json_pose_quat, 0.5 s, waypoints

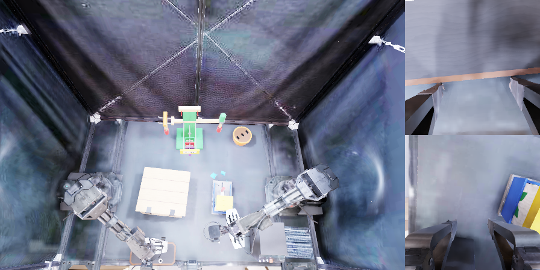R -170 -167 118, 0 3 -100, 98 18 1, 42. L -221 187 14, 16 0 -99, 2 100 0, 60. Camera -228 18 1229, 42 -4 -91, 1 -100 5
{"right": {"position": [-0.170, -0.167, 0.118], "rotation": [0.009, -0.639, -0.769, -0.014], "gripper": 0.042}, "left": {"position": [-0.221, 0.187, 0.014], "rotation": [0.079, 0.011, 0.997, -0.002], "gripper": 0.060}}

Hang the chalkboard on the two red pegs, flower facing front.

{"right": {"gripper": 0.043}, "left": {"position": [-0.242, 0.192, 0.039], "rotation": [0.093, -0.032, 0.995, -0.014], "gripper": 0.061}}
